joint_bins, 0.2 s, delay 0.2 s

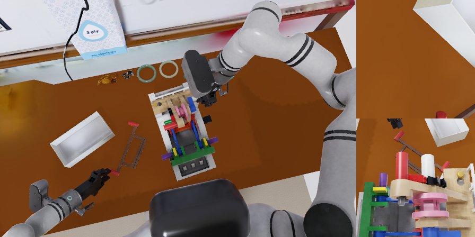R joints 69 72 -114 -77 -84 -95 133, 354 -108 238, -2 28 -96, 99 11 1, 13. L joints 27 -103 85 105 104 72 -210, 219 229 46, 40 -53 -74, 64 -42 64, 24. Camera 118 7 975, 25 -6 -97, -22 -97 0

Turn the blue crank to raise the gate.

126 130 127 126 126 130 128 0 128 128 128 128 128 128 128 97
